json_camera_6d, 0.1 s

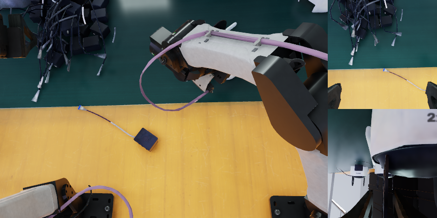R 172 -137 668, 71 -28 65, -62 -68 39, 20. L -288 -124 488, 11 -15 98, 99 -1 -12, 90. Camera 690, -11 -37 -92
{"right": {"position": [0.172, -0.137, 0.668], "rotation": [-0.337, 0.677, 0.654, -0.621, -0.682, 0.385], "gripper": 0.020}, "left": {"position": [-0.288, -0.124, 0.488], "rotation": [-0.032, -0.989, -0.145, 0.993, -0.015, -0.116], "gripper": 0.090}}

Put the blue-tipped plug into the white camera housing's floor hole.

{"right": {"position": [0.176, -0.143, 0.665], "rotation": [-0.187, 0.576, 0.796, -0.617, -0.699, 0.361], "gripper": 0.022}, "left": {"position": [-0.288, -0.124, 0.488], "rotation": [-0.032, -0.989, -0.145, 0.993, -0.015, -0.116], "gripper": 0.090}}
